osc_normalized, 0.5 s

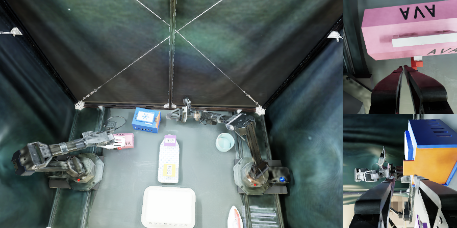R 318 13 112, -3 100 0, 0 1 -100, 27. L 130 311 70, 13 2 -99, 2 -100 -1, 0. Camera -220 6 1255, 43 -1 -90, 2 -100 2

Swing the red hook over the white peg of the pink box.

[0.000, 0.000, 0.000, 0.000, 0.000, 0.000, 0.13, -0.023, 0.051, 0.135, -0.026, -0.019, 0.019, 1.00]
